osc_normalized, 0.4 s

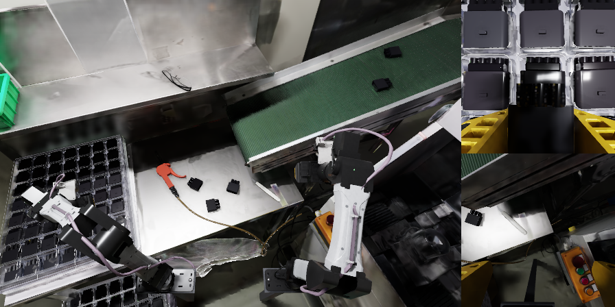R 274 -276 316, 50 -1 -87, 1 -100 2, 94. L 243 569 104, 45 13 -88, 32 -95 2, 49. Camera -117 21 983, 57 -2 -82, -1 -100 2

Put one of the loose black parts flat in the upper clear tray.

[0.000, 0.000, 0.000, 0.000, 0.000, 0.000, -1.00, -0.003, -0.002, -0.001, 0.007, -0.003, -0.001, -0.67]
